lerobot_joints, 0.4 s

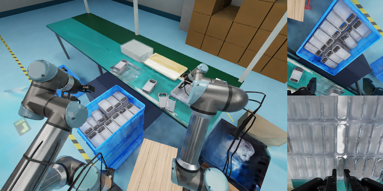R joints 74 -52 86 -134 -68 -63, 768 -284 63, 28 32 -91, -76 65 0, 18. L joints 71 -127 112 -103 -82 -15, 373 361 416, 49 -1 -87, 2 100 0, 88. Camera -118 20 960, 65 3 -76, 3 -100 -1
{"right_j1.pos": 73.6, "right_j2.pos": -52.5, "right_j3.pos": 85.9, "right_j4.pos": -134.4, "right_j5.pos": -67.5, "right_j6.pos": -63.2, "right_grip.pos": 20, "left_j1.pos": 71.2, "left_j2.pos": -127.0, "left_j3.pos": 112.3, "left_j4.pos": -103.5, "left_j5.pos": -81.7, "left_j6.pos": -15.4, "left_grip.pos": 100}

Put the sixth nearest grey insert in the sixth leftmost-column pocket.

{"right_j1.pos": 63.8, "right_j2.pos": -59.4, "right_j3.pos": 94.3, "right_j4.pos": -132.2, "right_j5.pos": -66.2, "right_j6.pos": -74.3, "right_grip.pos": 20, "left_j1.pos": 71.2, "left_j2.pos": -127.0, "left_j3.pos": 112.3, "left_j4.pos": -103.5, "left_j5.pos": -81.7, "left_j6.pos": -15.4, "left_grip.pos": 100}
